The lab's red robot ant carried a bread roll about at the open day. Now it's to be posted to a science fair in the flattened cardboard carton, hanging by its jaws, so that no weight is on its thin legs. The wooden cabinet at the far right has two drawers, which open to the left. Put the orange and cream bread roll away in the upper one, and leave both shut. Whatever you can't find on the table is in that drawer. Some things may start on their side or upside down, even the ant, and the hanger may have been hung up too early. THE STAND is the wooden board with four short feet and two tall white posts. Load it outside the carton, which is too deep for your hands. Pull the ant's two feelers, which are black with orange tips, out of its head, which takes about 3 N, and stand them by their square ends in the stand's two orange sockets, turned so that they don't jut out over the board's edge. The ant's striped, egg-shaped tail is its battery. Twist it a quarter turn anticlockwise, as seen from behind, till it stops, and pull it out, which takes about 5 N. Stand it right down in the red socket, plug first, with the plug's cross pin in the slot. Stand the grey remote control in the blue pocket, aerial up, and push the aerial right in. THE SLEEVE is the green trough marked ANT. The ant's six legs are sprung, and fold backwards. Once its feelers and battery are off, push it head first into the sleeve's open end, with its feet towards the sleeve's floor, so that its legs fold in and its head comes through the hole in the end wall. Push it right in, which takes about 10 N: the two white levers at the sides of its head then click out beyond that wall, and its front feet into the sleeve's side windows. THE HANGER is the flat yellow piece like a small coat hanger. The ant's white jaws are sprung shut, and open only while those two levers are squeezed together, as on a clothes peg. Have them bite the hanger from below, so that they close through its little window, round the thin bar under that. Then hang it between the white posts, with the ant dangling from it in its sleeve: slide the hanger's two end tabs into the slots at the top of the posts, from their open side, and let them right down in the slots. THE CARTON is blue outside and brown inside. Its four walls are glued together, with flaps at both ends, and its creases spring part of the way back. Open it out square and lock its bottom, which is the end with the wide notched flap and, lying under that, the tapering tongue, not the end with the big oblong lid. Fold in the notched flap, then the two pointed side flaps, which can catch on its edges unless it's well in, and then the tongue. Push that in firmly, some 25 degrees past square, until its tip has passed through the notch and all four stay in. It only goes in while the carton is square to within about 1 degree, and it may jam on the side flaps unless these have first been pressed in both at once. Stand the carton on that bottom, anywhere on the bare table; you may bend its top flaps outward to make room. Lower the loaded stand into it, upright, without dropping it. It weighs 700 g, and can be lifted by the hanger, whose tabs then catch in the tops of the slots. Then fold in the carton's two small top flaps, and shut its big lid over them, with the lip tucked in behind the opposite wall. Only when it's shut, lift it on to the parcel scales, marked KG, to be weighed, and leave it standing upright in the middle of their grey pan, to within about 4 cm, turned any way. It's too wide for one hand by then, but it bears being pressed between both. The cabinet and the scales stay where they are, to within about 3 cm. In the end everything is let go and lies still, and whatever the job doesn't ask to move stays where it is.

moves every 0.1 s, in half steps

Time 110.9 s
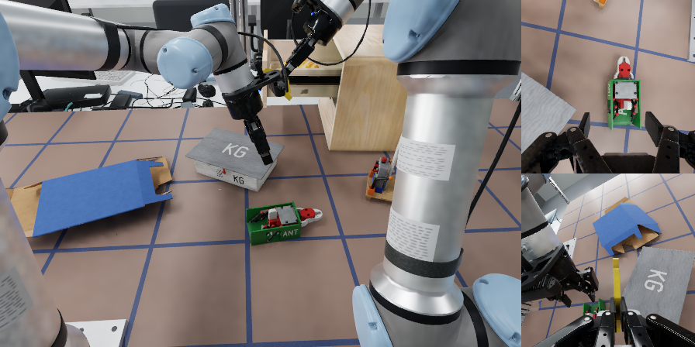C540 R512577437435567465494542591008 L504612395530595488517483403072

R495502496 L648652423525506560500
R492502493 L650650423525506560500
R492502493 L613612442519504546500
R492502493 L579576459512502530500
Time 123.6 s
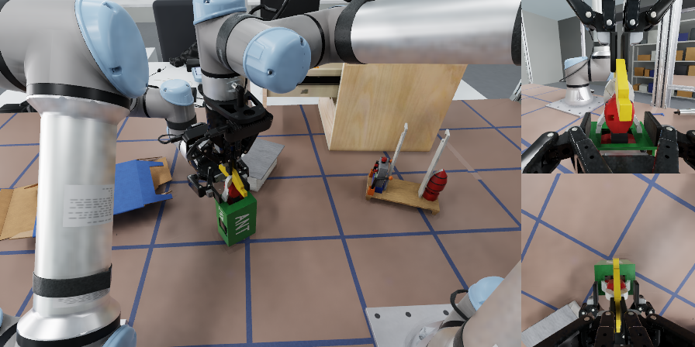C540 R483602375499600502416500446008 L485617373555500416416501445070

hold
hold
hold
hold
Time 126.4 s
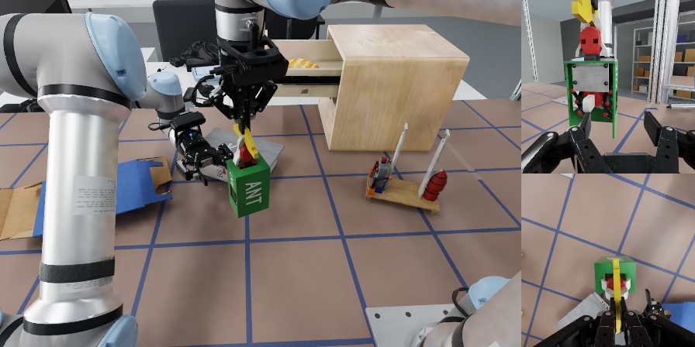C540 R492580382499600503407500463008 L475617387555500417417500445070

R616468620500574500491
R621474624500578500492
R622476626500578500492
R623480629500580500492
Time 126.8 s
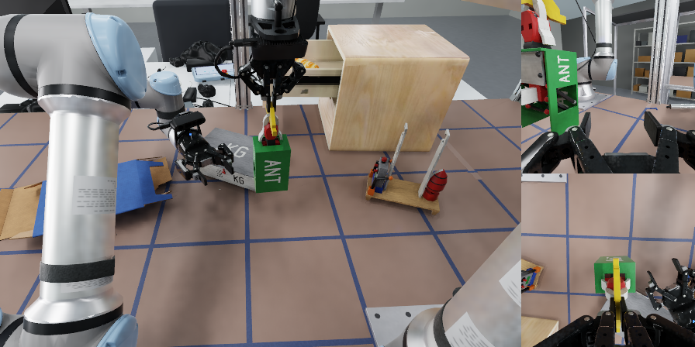C540 R506577397500600504400500494008 L475617388555500417417500445070

R623480629500580500492
R623480629500580500492
R623480629500580500491
R623480629500580500492
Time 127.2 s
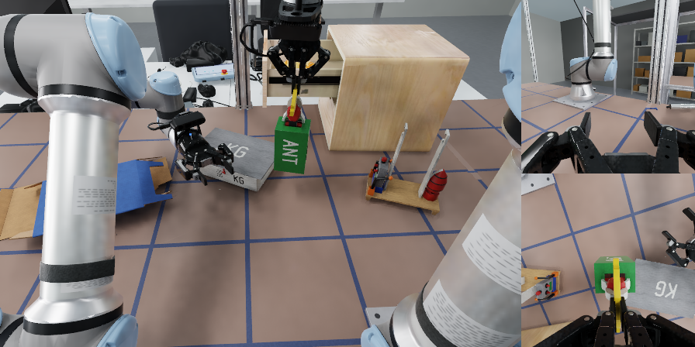C540 R519575410501600504403500523008 L475617388555500417417500445070

R624482631500580500491
R624482631500580500492
R624482631500580500491
R627482624500582500492
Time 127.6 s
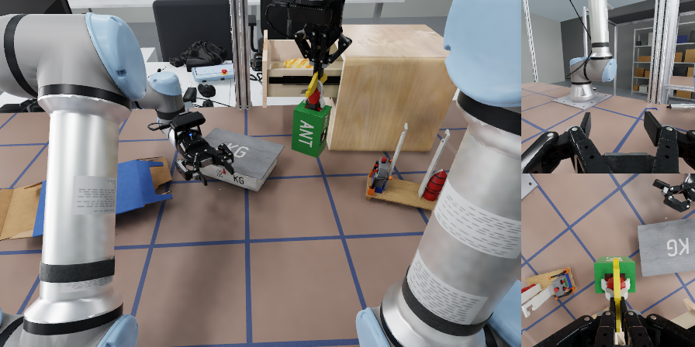C540 R535572428502600503418500557008 L475617387555500417417500445070

R627484617500582500492
R637488598500584500491
R643494581500586500491
R654500551500588500491
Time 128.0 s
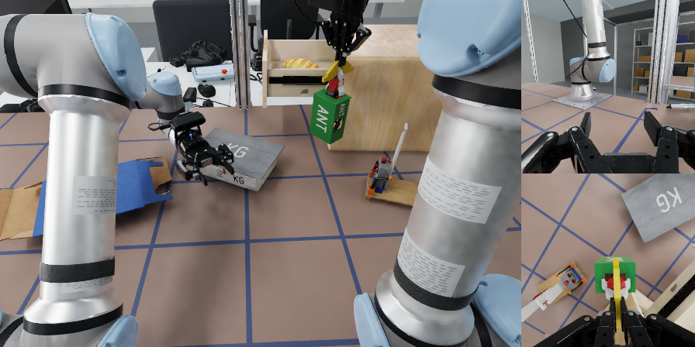C540 R551571440503600502443500582008 L475617387555500417417500445070

R662506528500590500491
R669510509500592500491
R673514498500592500492
R672518485500590500491
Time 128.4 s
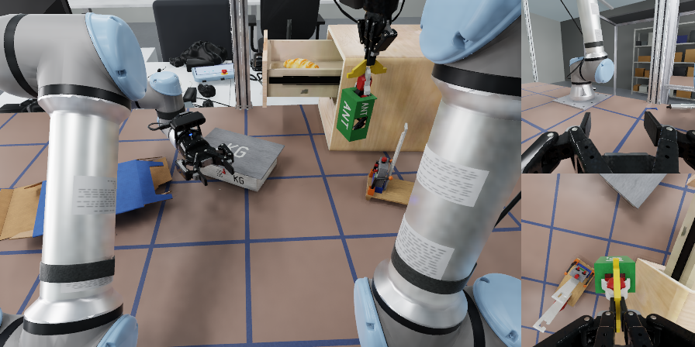C540 R569572443503600501472500596008 L475617387555500417417500445070

R671520476500586500492
R667526459500578500491
R664530448500572500491
R651536432500564500491
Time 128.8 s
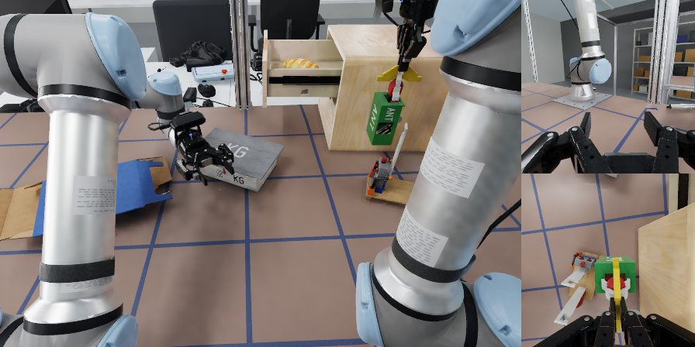C540 R591575439503600499511500599008 L475617387555500417417500445070

R640540422500558500492
R602540416500544500491
R566540414500532500491
R530540413502520501491
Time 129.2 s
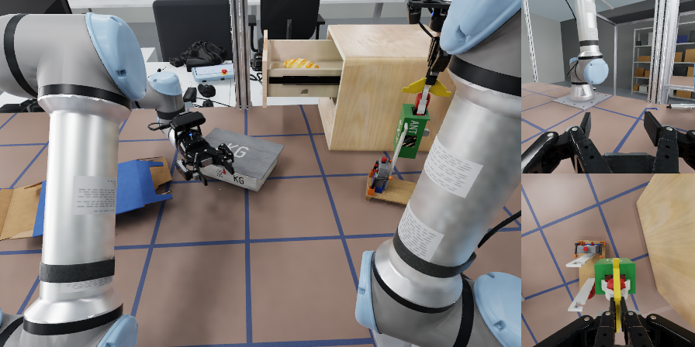C540 R605580429503600498530501595008 L475617387555500417417500445070

R502542413502510501491
R491548426
R485554437
R487564455
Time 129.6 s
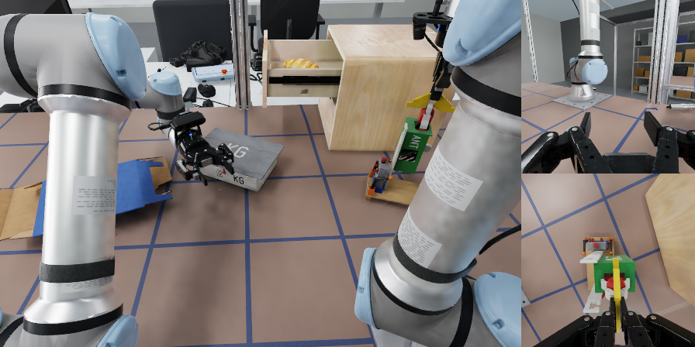C540 R605586420503600499533500594008 L475617387555500417417500445070

R491570467
R493576478
R494578483
R496560488
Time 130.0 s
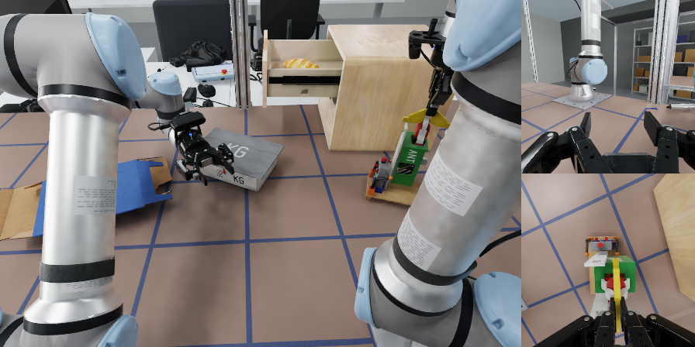C540 R604595417503600499533500594008 L475617387555500417417500445070

R496540492
R500522496
R499510497
hold
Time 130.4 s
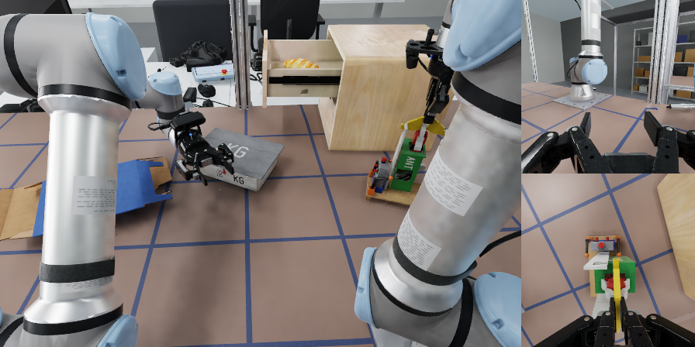C540 R604599416503600499533500594008 L475617387555500417417500445070

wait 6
R500498496
R497498490
R495500483
R492502480
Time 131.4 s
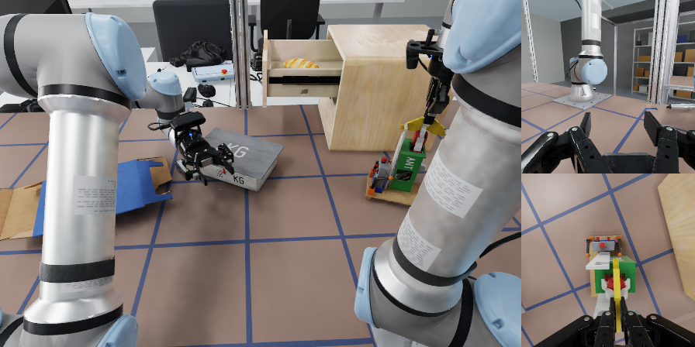C540 R603598415503600499533500594008 L475617387555500417417500445070

R492502476
R491502473
R490500471
R488500468
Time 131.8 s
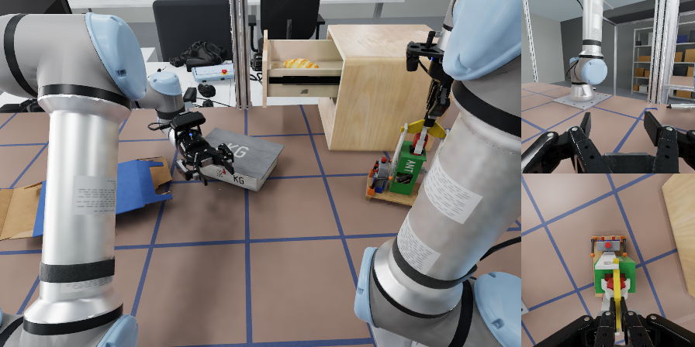C540 R602599412503600499533500594008 L475617387555500417417500445070

R490500475
R494500483
R495502490
R498502495
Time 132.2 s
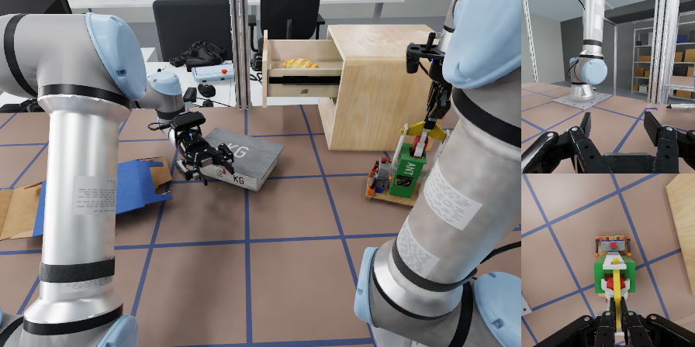C540 R601598410503600499533500594008 L475617387555500417417500445070

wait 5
R502504501500502500492
R502508501
R502512501
R502516501
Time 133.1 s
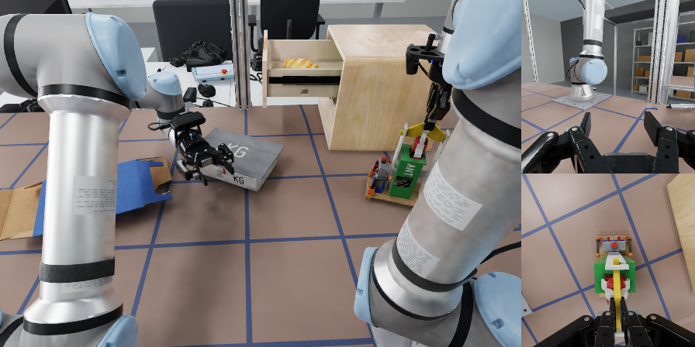C540 R601599410503600499534500594008 L475617387555500417417500445070

R502512501
R502510501
R500506500
hold
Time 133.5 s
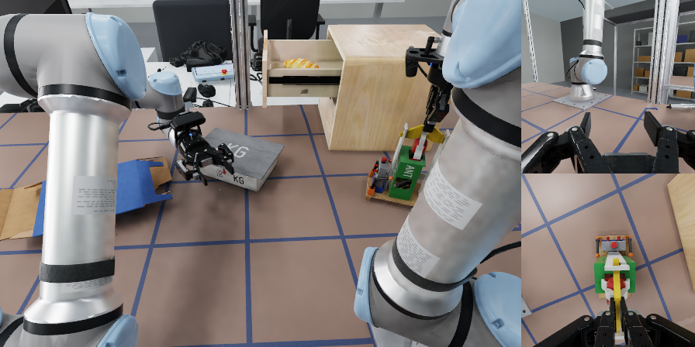C540 R601600410503600499534500594008 L475617387555500417417500445070

hold
hold
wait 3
R500500500497502501522 L459478508523490483460
R500500500497502501522 L419458517545480465460
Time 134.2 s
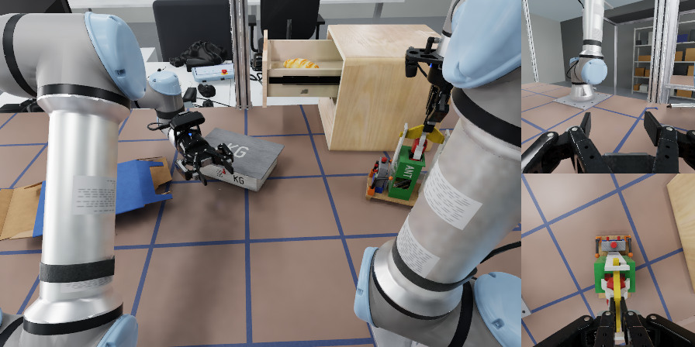C540 R601601410503600499534500594008 L474617388556500417417500444070

R500500500497502501522 L380436526566470450460
R500500500500500500522 L354422531580464440490
R497448503503500499514 L341416533588460436460
R493396506 L336412535591458433474
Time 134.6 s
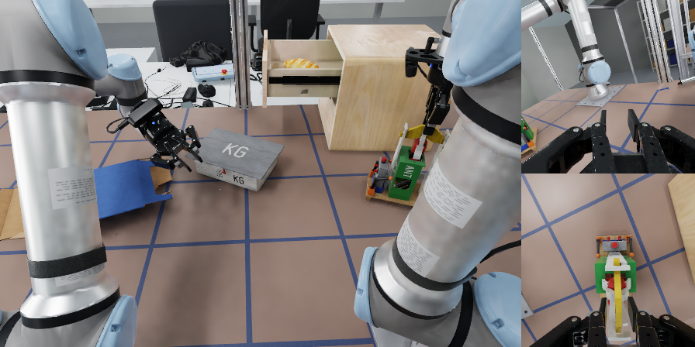C540 R601600410503600498535501594030 L457608392569510428431539439030

R453384523510506497470 L331416531595458435489
R415388539517514495470 L329420529598460436490
R370416558524520494470 L331432518603462442495
R337440572529526491490 L336442510606464450500
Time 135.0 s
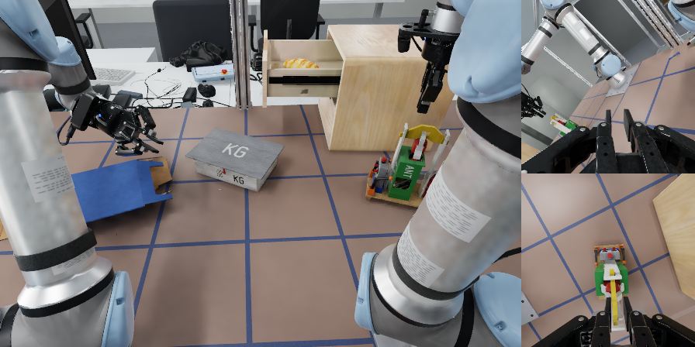C540 R593587414504600504539495592011 L437598395583515446456577453020

R316456581533528491482 L342458499608466457500
R303466587536530490500 L348470491609468466500
R298472589536530490500 L351482481612468473500
R296474591538530490500 L351490475615468478500
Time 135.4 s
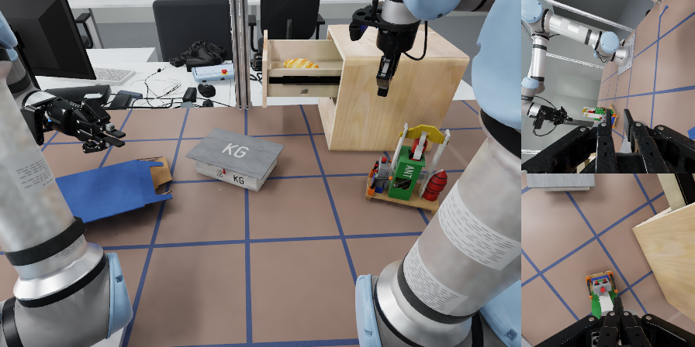C540 R570583424510598516549481585000 L418594395592520467475596489020

R294476590538532490500 L354494469617470484500
R294476590538532490500 L356498464619472491500
R292476589538532490500 L360500457620476500500
R292476589538532490500 L366502453619476506500
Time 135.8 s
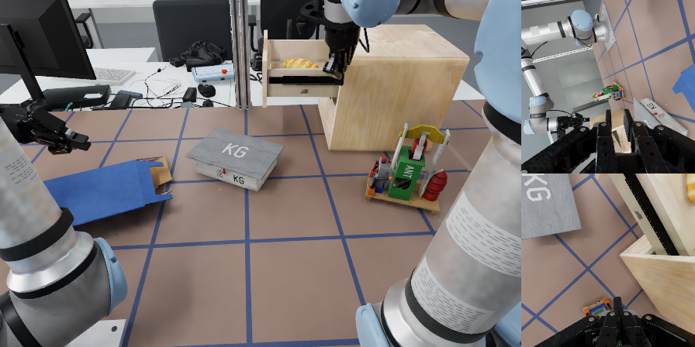C540 R546580435517594529559466573000 L401594391596526490479592533020

R292478589538532490500 L374502449618480516500
R292478589538530490500 L381502447614480521500
R292478589538530490500 L387502443613482529500
R292478589538530490500 L392502441611482535500
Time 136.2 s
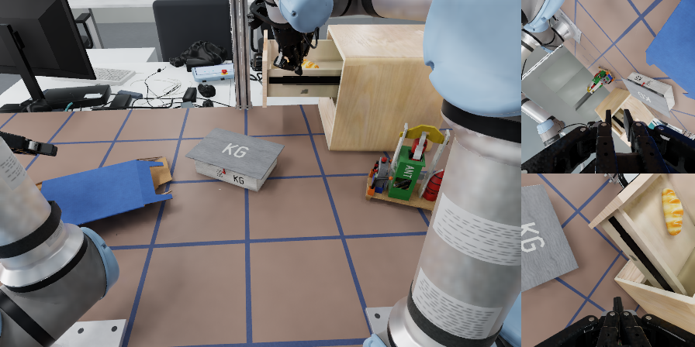C540 R524578445525589539565455561000 L388594385594532510470569566020

R298480591540532489500 L395504438609482540500
R304484592540532489500 L400506435607482546500
R331498599543534488500 L406516437602484548500
R355512608545536489500 L412524438596486551500
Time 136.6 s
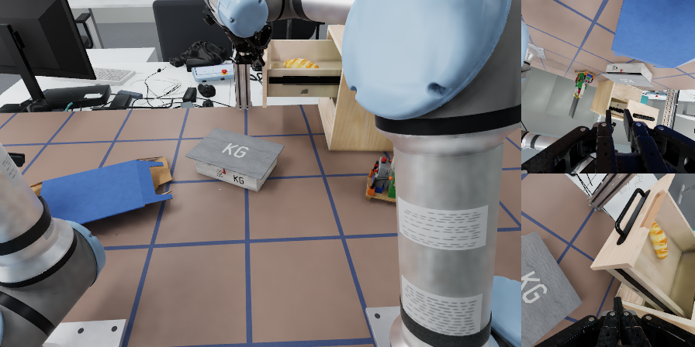C540 R498576458536579550570442541000 L374594377586538536455521587020

R406542627550542486500 L413546436596486557500
R449566643554546486500 L412566433597486561500
R495578641552546485500 L416602433591488570500
R526582636550544486500 L421634432585488576500
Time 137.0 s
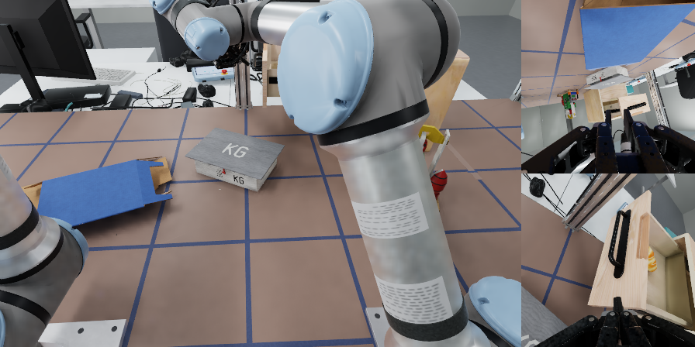C540 R490582474550565557572432515000 L363602369573539556451474583020

R553564599538532490500 L429664433577490580500
R570544564526520493500 L434682435571490584500
R587524535515512495500 L440694437567490584500
R600514513507506498500 L444700439562488585500
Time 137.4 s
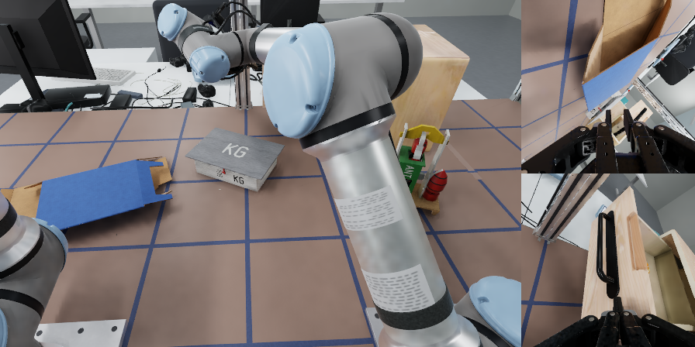C540 R496588483558556559570429499000 L355620362559541570461439569020

R621508502 L459652455547490564500
R637496498 L475604469531494543500
R653494495 L487558482518496526500
R660494493 L495528492508498512500
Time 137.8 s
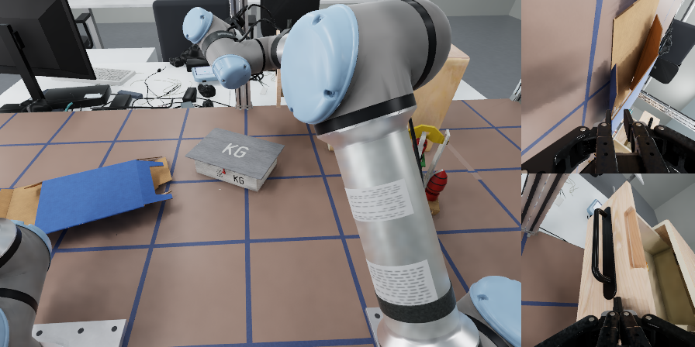C540 R511590484559555559570429497000 L350638357546541579477419555020

R665494491 L497512497504498506500
R667494492 L500506500
R668494490 L500502500
R668494490
